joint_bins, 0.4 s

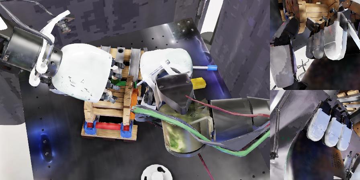R joints -12 -85 56 111 80 -145, 459 -44 107, 17 46 -87, -92 38 2, 12, tips 33 89 69, 33 50 74, 25 75 6, 39 75 -6, 52 74 -22. L joints 7 -91 122 119 -93 12, 502 71 131, 2 1 -100, -37 -93 -1, 12, tips 23 -86 66, 22 -47 69, 23 -72 9, 39 -70 -3, 56 -67 -12. Camera 171 74 698, 47 -14 -87, -29 -96 0

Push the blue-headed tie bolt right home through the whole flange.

121 113 130 107 145 133 0 128 128 128 128 128 128 128 128 128 128 128 128 128 128 128 129 129 125 126 131 129 0 128 128 128 128 128 128 128 128 128 128 128 128 128 128 128
